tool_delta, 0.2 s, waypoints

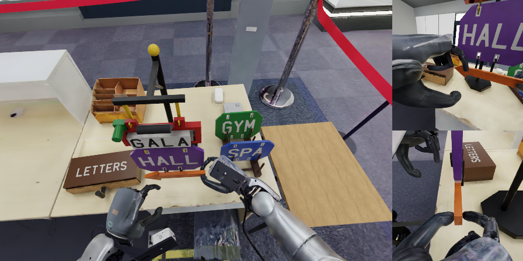R -1 520 204, -90 44 -4, -4 2 100, 12, tips 71 115 117, 59 130 126, 38 110 68, 21 117 74, -1 120 70. L -126 513 131, 50 69 53, 7 58 -81, 49, tips 55 -86 138, 44 -153 138, 17 -115 74, -1 -124 83, -22 -128 77. Camera 638, -3 82 58, 100 3 0

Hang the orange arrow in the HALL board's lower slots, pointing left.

R500500500500500500507t500498502 L500500500500500500503t500500500r500500500l500500500
